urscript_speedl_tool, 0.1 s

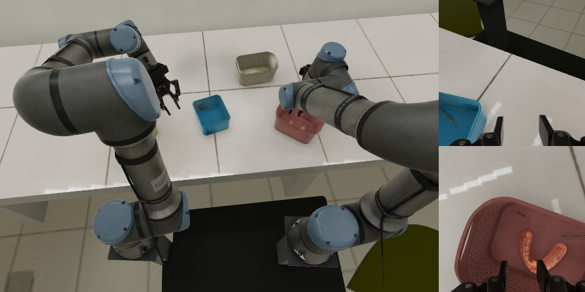R 296 839 633, -12 99 3, 96 12 -24, 34. L -183 766 594, 44 74 -51, -80 7 -59, 40. Camera 940, -1 87 49, 100 1 0

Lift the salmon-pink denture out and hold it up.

speedl(in_tool([0.002, 0.002, 0.034, 0.00, 0.00, 0.00]), a=5) # right
rq_move(156) # right
speedl(in_tool([0.000, 0.000, 0.000, 0.00, 0.00, 0.00]), a=5) # left
rq_move(137) # left
